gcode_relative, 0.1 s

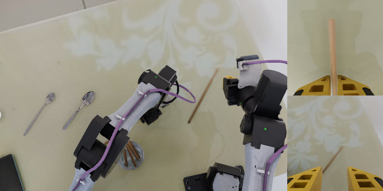R 269 -311 234, 74 -6 -67, -8 -100 1, 27. L 262 -41 13, -11 20 -97, -90 -44 1, 4. Camera 51 -4 1060, 26 -5 -96, -20 -98 0

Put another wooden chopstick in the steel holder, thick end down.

T1 G91 G1 X0.0 Y0.0 Z0.0 A0.0 B0.0 C0.0 S28.2
T2 G91 G1 X0.8 Y0.3 Z12.8 A-0.5 B-0.2 C0.1 S0.0
